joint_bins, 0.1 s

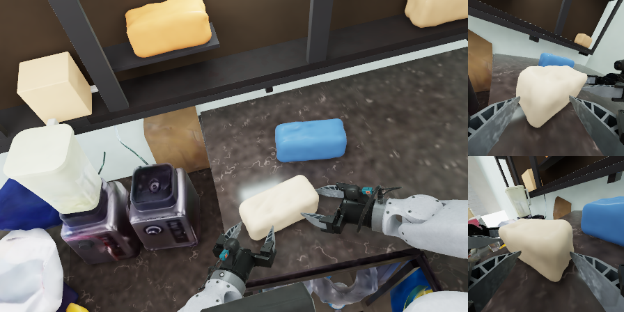R joints 0 -8 -50 -104 82 -27 26, 381 -204 60, 59 75 -29, 72 -66 -23, 82. L joints -92 51 149 -123 -42 4 31, 352 -54 60, 78 -56 -27, -50 -82 26, 82. Camera -14 3 876, 59 -6 -81, -23 -97 -10

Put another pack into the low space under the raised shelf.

128 128 128 126 127 128 125 255 129 132 126 129 130 131 128 254
